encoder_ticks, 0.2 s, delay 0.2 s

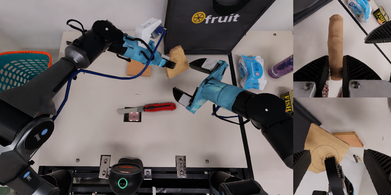R joints 7 75 -42 53 26 84, 339 -147 136, 60 44 -67, -77 54 -33, 82. L joints -28 124 -102 -56 57 42, 397 -101 130, 3 -79 -61, -69 -46 56, 16. Camera 143 -25 585, 28 1 -96, 1 -100 -1
2126,2899,1575,2649,2346,3008,82,1732,3463,883,1406,2697,2524,16

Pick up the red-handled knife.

2140,2880,1582,2613,2405,2597,57,1815,3435,909,1431,2721,2757,0
